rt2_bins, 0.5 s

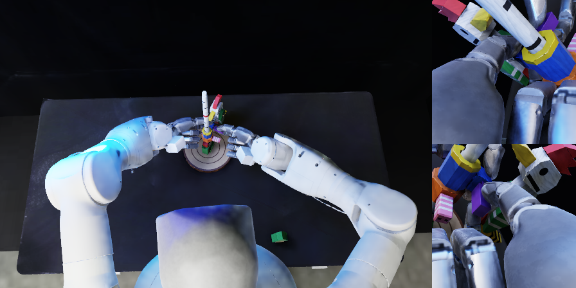R 538 -16 142, 42 91 -4, 3 3 100, 12, tips -43 -84 197, -42 -104 198, -26 -75 100, -5 -78 94, 13 -85 83. L 554 13 142, 19 -98 -2, -1 2 -100, 18, tips -41 83 194, -42 110 195, -25 76 99, -4 79 94, 15 84 84. Camera 67 -8 1231, 36 0 -93, -1 -100 -1

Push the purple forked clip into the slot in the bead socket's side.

0 130 131 128 128 128 128 255 128 128 128 128 128 128 128 128 128 128 128 128 128 128 128 127 126 128 128 128 128 255 128 128 128 128 128 128 128 128 128 128 128 128 128 128 128
